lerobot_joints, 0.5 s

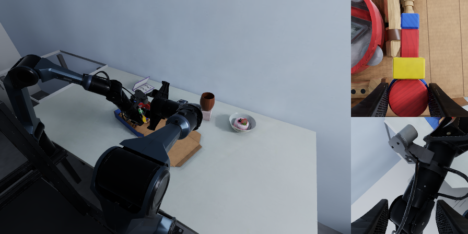R joints 6 78 -48 80 61 25, 269 -81 269, 27 90 -34, -70 -6 -71, 45. L joints -46 108 -70 16 43 -37, 322 46 78, 35 -3 -94, -30 -95 -8, 39. Camera -109 -429 657, 63 39 -67, 52 -85 0
{"right_j1.pos": 5.6, "right_j2.pos": 77.5, "right_j3.pos": -48.2, "right_j4.pos": 79.5, "right_j5.pos": 61.4, "right_j6.pos": 24.5, "right_grip.pos": 45, "left_j1.pos": -46.5, "left_j2.pos": 107.7, "left_j3.pos": -70.3, "left_j4.pos": 16.4, "left_j5.pos": 43.1, "left_j6.pos": -37.1, "left_grip.pos": 39}

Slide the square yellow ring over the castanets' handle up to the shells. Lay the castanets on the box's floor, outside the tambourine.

{"right_j1.pos": 5.6, "right_j2.pos": 77.5, "right_j3.pos": -48.2, "right_j4.pos": 79.5, "right_j5.pos": 61.4, "right_j6.pos": 24.5, "right_grip.pos": 46, "left_j1.pos": -46.6, "left_j2.pos": 110.4, "left_j3.pos": -65.6, "left_j4.pos": 20.0, "left_j5.pos": 34.3, "left_j6.pos": -41.1, "left_grip.pos": 26}
